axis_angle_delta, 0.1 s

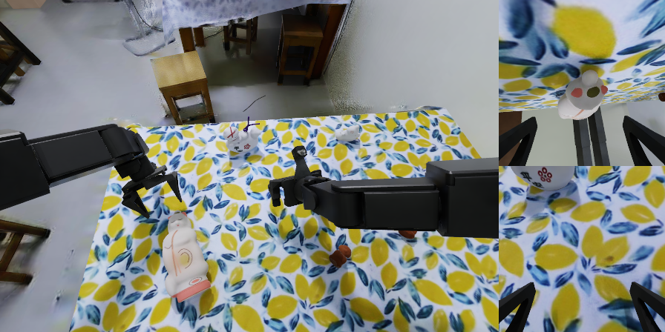R 485 -78 63, 54 30 -79, 31 -94 -15, 100. L 414 249 75, -60 -40 -70, 45 -88 12, 87. Base. Camera 217 26 622, 50 0 -86, 1 -100 0

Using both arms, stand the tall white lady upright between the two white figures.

right position: -1.1 1.1 0.1; rotation: -0.44 0.90 -0.05 2.3; gripper: 10.0
left position: 0.1 0.0 -0.1; rotation: 0.44 -0.85 0.28 0.4; gripper: 8.7
base: 0.0 0.0 0.0
